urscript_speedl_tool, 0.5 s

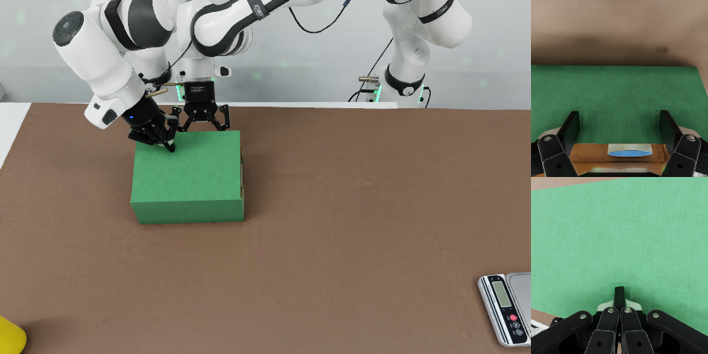R -222 743 637, 35 94 1, -94 35 -3, 0. L -159 817 704, 3 78 -62, 100 0 5, 80. Camera 896, 0 81 59, 100 0 0

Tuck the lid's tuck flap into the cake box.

speedl(in_tool([-0.001, 0.001, 0.001, 0.00, 0.00, 0.00]), a=5) # right
rq_move(255) # right
speedl(in_tool([-0.034, -0.001, 0.010, 0.00, 0.00, 0.00]), a=5) # left
rq_move(21) # left
